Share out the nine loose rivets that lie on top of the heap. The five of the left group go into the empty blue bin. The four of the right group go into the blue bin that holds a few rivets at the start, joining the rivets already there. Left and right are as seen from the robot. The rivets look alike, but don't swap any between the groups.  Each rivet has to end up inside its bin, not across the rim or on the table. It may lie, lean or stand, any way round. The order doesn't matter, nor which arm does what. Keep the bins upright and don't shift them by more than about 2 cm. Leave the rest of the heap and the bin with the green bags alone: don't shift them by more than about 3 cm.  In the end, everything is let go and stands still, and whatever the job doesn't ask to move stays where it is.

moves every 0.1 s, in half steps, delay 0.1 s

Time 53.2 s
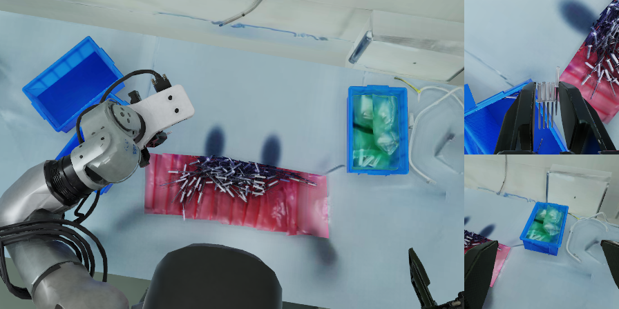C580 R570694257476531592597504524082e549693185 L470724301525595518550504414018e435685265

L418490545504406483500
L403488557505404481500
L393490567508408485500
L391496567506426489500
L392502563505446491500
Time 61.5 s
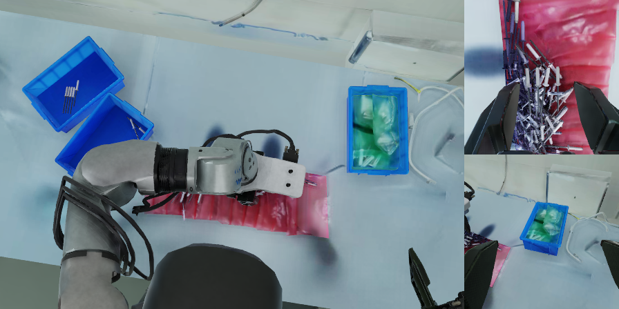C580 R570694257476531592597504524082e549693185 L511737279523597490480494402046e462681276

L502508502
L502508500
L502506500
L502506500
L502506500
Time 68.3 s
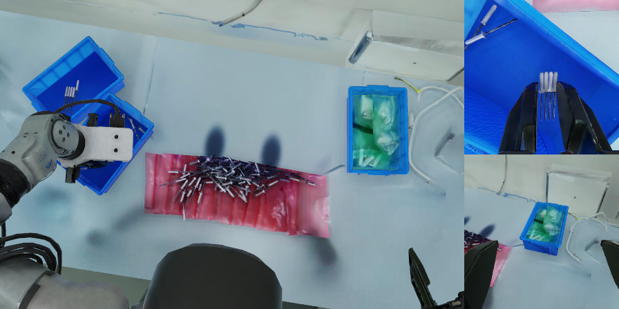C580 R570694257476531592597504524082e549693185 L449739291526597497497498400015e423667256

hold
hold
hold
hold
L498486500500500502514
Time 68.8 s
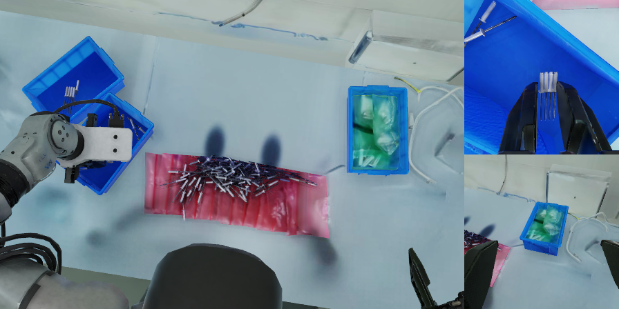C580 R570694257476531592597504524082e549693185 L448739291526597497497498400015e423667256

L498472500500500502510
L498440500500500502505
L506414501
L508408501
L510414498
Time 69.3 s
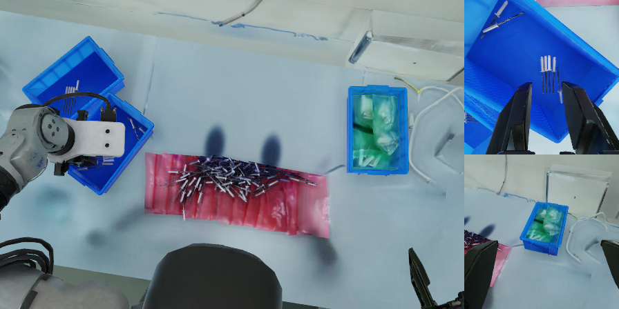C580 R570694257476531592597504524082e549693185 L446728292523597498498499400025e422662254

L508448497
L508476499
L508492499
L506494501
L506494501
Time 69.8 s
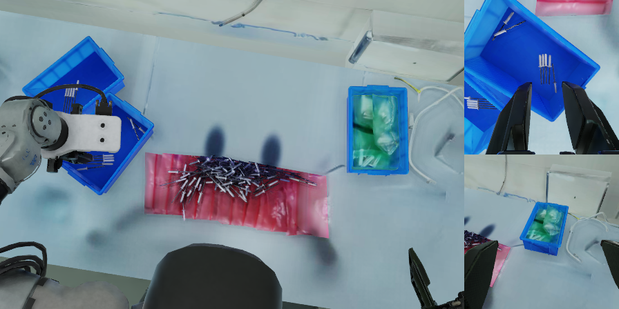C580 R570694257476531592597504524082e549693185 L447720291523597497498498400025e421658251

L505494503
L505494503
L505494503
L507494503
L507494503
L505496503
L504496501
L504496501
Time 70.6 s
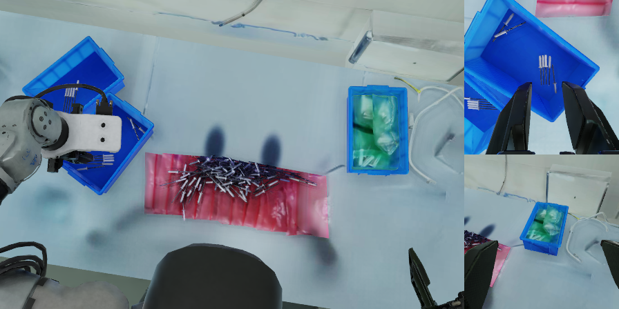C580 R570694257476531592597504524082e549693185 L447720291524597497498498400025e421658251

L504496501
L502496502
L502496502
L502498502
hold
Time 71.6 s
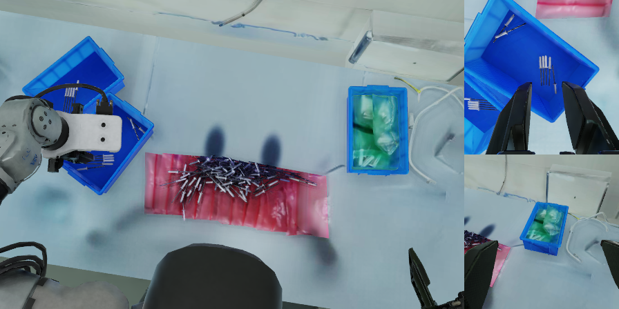C580 R570694257476531592597504524082e549693185 L447720291524597497498498400025e421658251

done
